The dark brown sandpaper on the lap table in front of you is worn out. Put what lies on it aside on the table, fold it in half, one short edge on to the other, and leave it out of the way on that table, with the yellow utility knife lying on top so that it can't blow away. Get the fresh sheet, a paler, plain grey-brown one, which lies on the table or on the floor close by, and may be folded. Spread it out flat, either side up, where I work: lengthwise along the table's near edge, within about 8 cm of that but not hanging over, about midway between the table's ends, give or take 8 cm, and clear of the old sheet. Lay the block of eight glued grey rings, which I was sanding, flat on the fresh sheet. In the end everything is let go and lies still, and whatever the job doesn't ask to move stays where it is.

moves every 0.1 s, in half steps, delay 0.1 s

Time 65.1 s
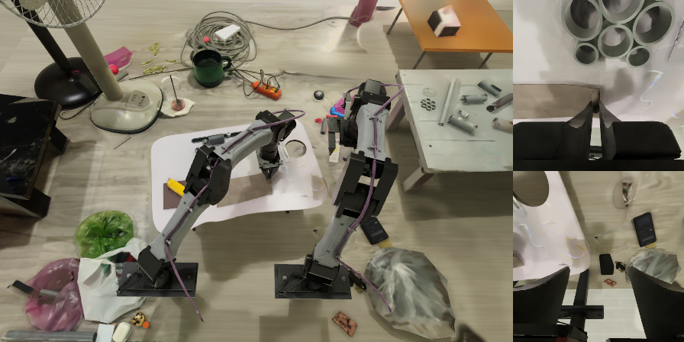C561 R577697374501597524600500495085 L517725365499600502598501518008

L500512488491500500492
L500512488493500499492
L498516488492500502492
L495518487492500502492
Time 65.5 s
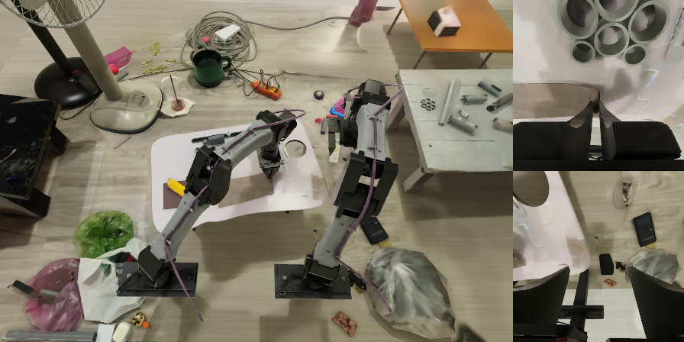C561 R577697374501597524600500495085 L518725365500600502598500519008

L496516489493500504492
L495510491
L497506495
hold
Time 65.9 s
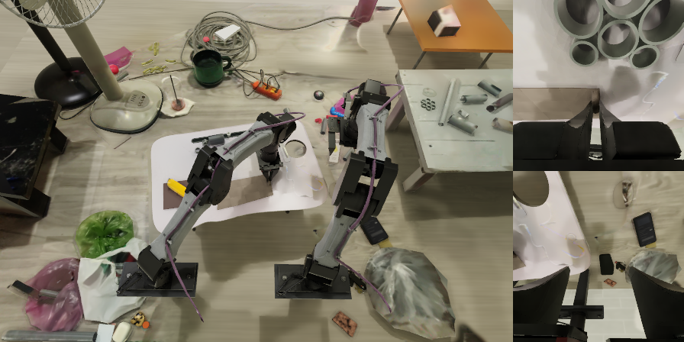C561 R577697374501597524600500495085 L517727364499600499598502519008

hold
hold
L500498500500500500516
L500498500500500500516
L500498500500500500513
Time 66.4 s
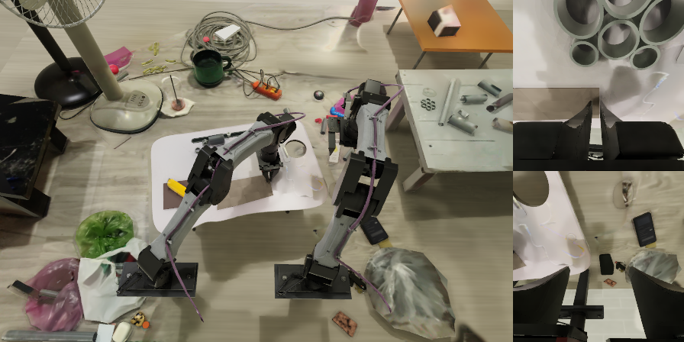C561 R577697374501597524600500495085 L517727364499600499598502519023

hold
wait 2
L503444505506500494500
L506388506510500490500
L492354507519498485500
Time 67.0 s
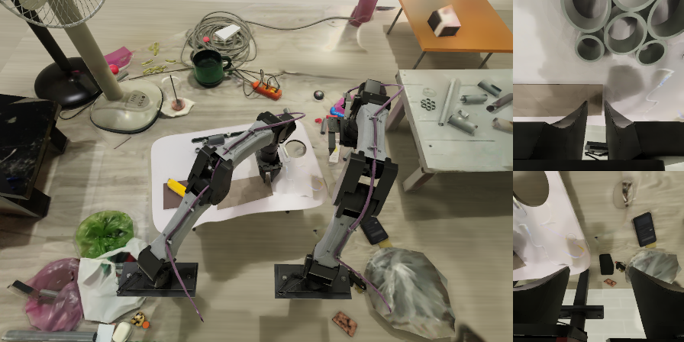C561 R577697374501597524600500495085 L516722363497600497598504519023

L478342505528498480500
L430380484523494488509
L394422469519492494509
L358458461513490502512
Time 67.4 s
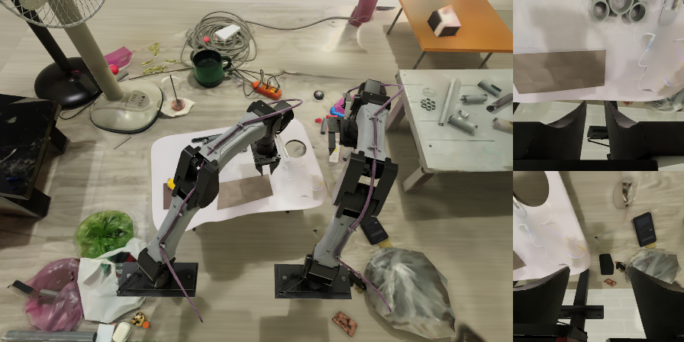C561 R577697374501597524600500495085 L508705357504600506598495521034

L340476462511488508507
L340474462513490507510
L342466461516492505507
L346462459519494506510
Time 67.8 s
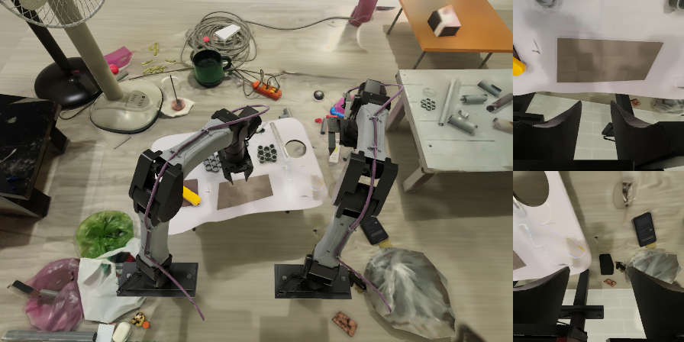C561 R577697374501597524600500495085 L486704350501600507596498528045

L346466459519494506507
R472510504498496501500 L346470459518496508510
R444520510496492500500 L345474457516496509507
R402534517493488499500 L346476456515498510511
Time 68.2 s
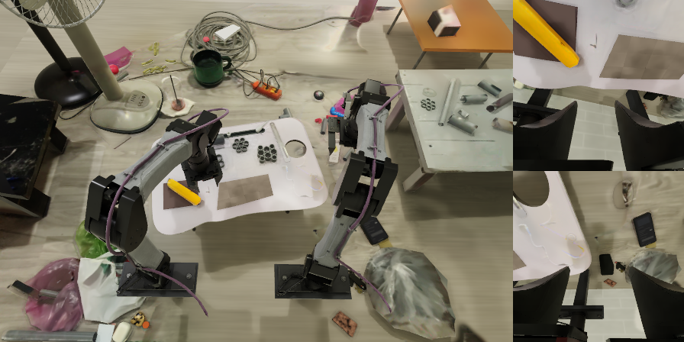C561 R575697375501597524600500496085 L462700342498599513593497536057

R368550517488486500500 L347478453513498511507
R356564515486486499500 L349480448509500513510
R357570514484488500500 L349482444507502512507
R361570512483490498500 L349484441504504511511
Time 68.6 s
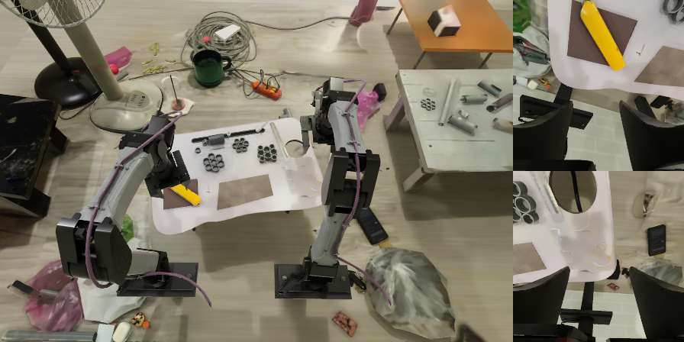C561 R551703380497598521600501510085 L438696336494598518590498544071

R364566515485492497500 L351486440503506510507
R366556525491492496500 L358484441504510507510
R366544534495492496500 L365480441507512505506
R391532530498494496500 L394478451507516505507
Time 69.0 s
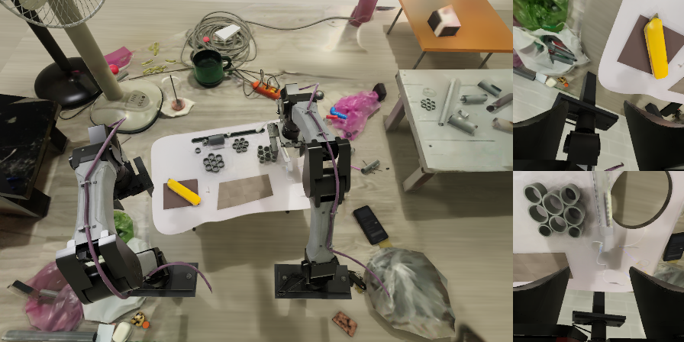C561 R525714383496599513598502520085 L410694325490598516586500552084

R414528522496496497500 L417474465510518506500
R457514512 L454476486510518506500
R482506510 L476480497510516506500
R496500505 L492486502506512503500
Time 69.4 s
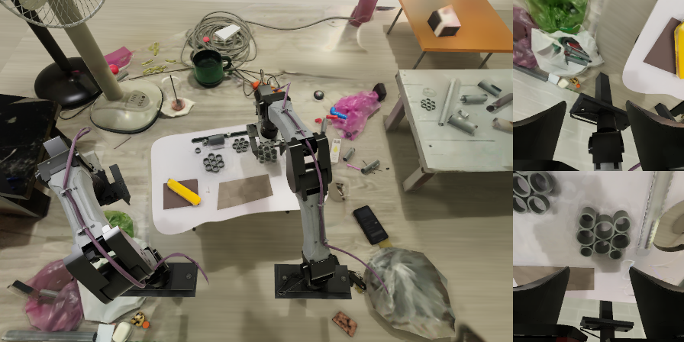C561 R516717384495599511597502522085 L403692322490598519588500547086

R498500505 L492488502506508503500
R500502504 L492488502506504503500
R500502504 L492488502506502503500
L492488502506502503500
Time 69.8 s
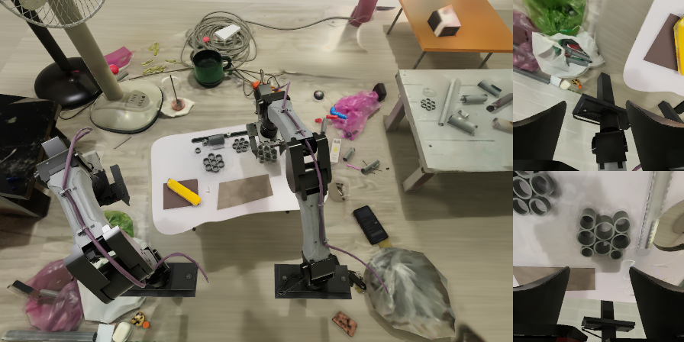C561 R516717385496599511598502521085 L403692322491598519589499545086

L495490503505502504500
L498492501
L498494501
hold
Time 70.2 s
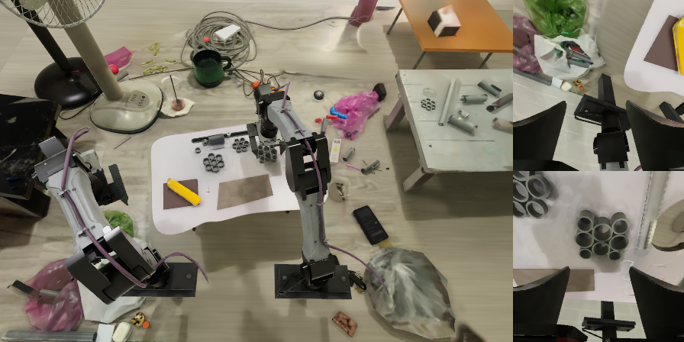C561 R517717385497599511598501521085 L402691322490597521590500544086

hold
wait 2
R504516498500504500500
R506530499500508500500
R507544496499508498500
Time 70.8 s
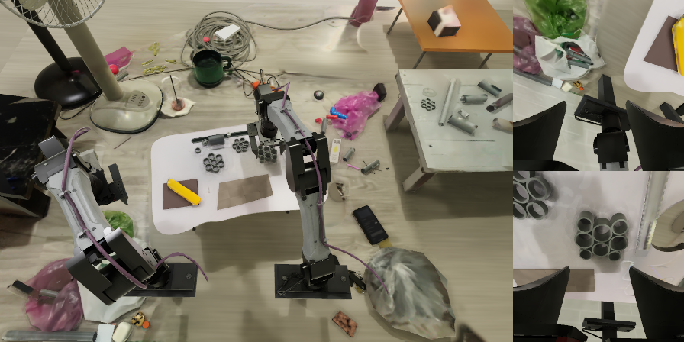C561 R516718387496599514598501519085 L402691322490597521590500544086

R508556485494506497500
R507554483492504498500
R507552483492502498500
R507538483494502497500
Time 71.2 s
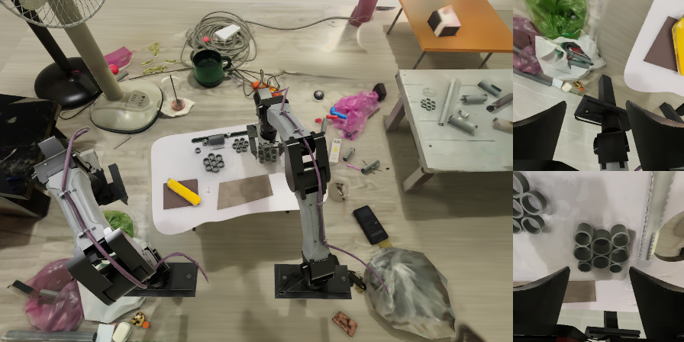C561 R516723387497599514598501517085 L402691322490597521590500544086

R507528483495500498500
R508520482
R507518483
R507514483495500498495
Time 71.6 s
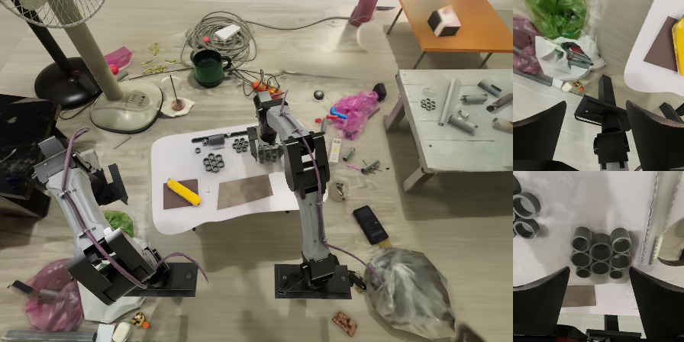C561 R517725386498599513599500517085 L402691322490597521590500544086

R506512485495500498495
R506508490497500499490
R503504494497500499490
R503502496500500500490
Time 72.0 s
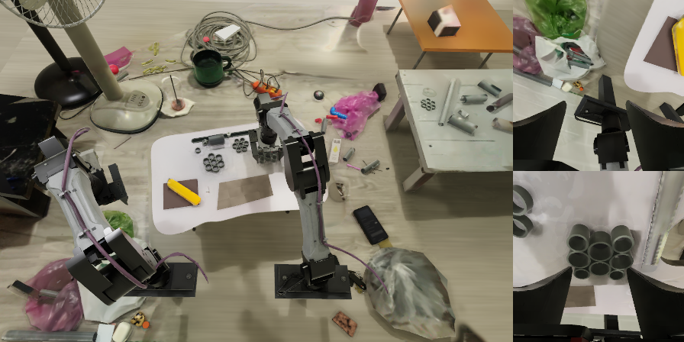C561 R517727385498599511599500517071 L402691322490597521590500544086

R500498500500500500490
R500498500500500500490
R498496501500500500490
R498494501501500502495
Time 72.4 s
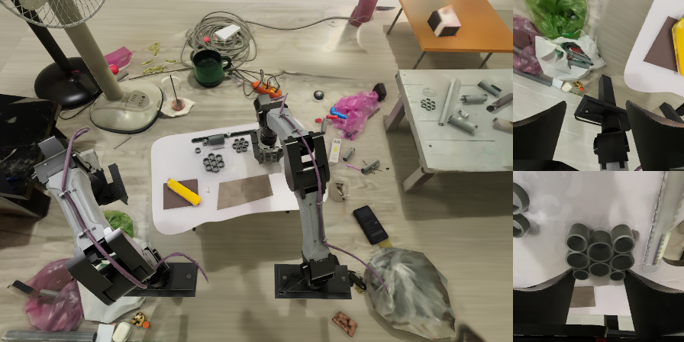C561 R517727384498599511599500517066 L402691322490597521590500544086

R499496503501500502495
R499496503500500500495
R498496501500500500505
R499496503
R498496505
R497496504
R498496505
R498496505
R498496505
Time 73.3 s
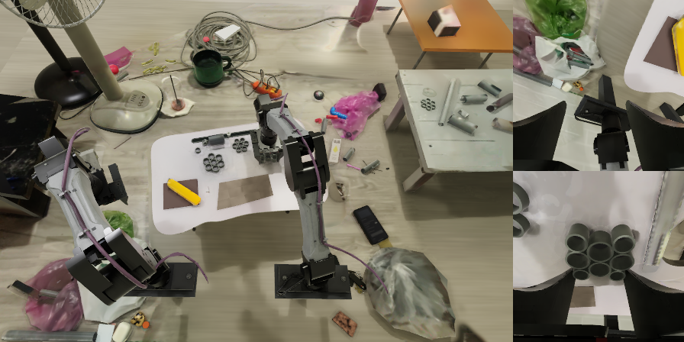C561 R517727384498599510599500517066 L402691322490597522590500544086

R497496504
hold
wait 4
R500484504505500502490
R499466507509500504490
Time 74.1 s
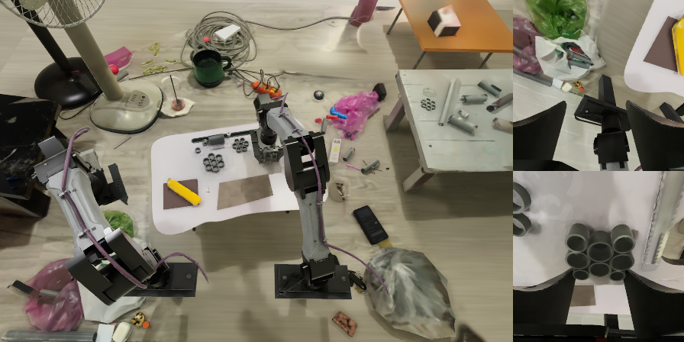C561 R517727384498599511599500517065 L402691322490597522590500544086

R497422504509500504490
R496378500509500504490
R480366488516498505490
R466376475523498508490
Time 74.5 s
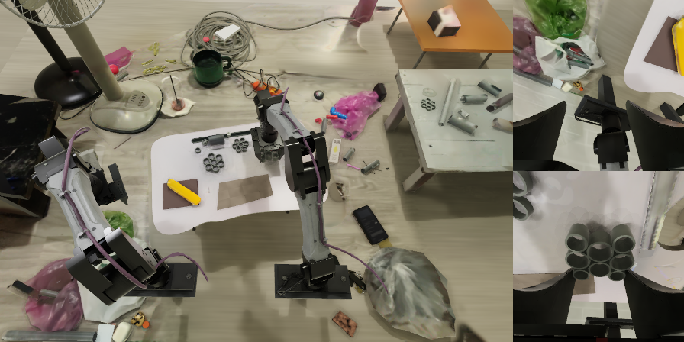C561 R517714383498599512599500517065 L402691322490597522590500544086

R447422428515496506490
R434472383504494503490
R429512357495494498490
R431526353491498496490
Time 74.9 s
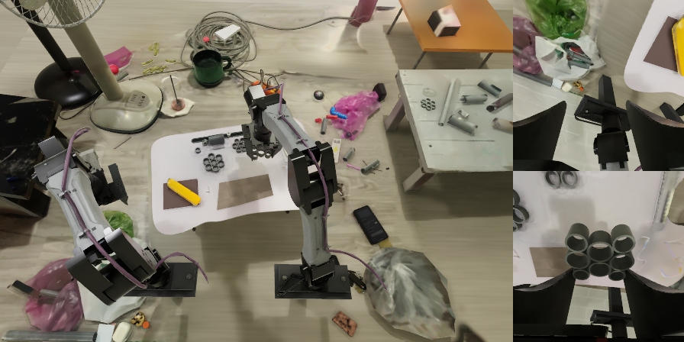C561 R505709366495599514597501522065 L402691322490597522590500544086

R441526366493500495490
R449524382495502496490
R470530416498504496490
R485538444501506497490
